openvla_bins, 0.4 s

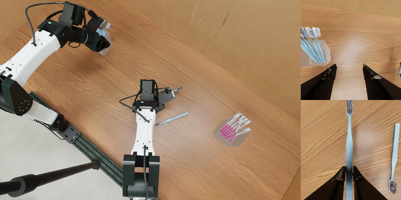R 36 -4 894, 30 -13 95, 45 89 -2, 11. L -205 -256 825, 50 -9 86, 73 58 -36, 54. Camera 946, 1 -26 -97

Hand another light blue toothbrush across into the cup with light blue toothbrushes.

125 125 113 156 123 103 0 160 156 120 103 130 140 142
